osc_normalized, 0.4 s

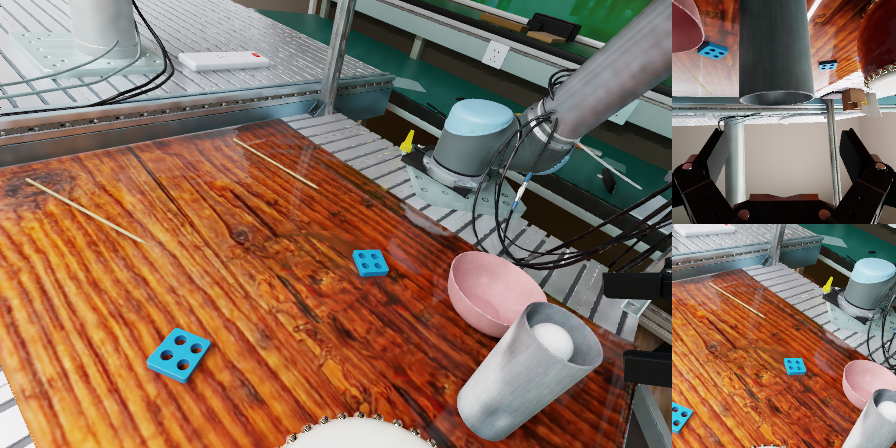R 448 306 182, 27 -80 -53, 96 29 5, 89. Camera 753 242 364, -66 -45 -60, -67 71 21

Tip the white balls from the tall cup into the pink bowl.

[-0.003, 0.007, -0.004, -0.008, -0.001, 0.011, -1.00]
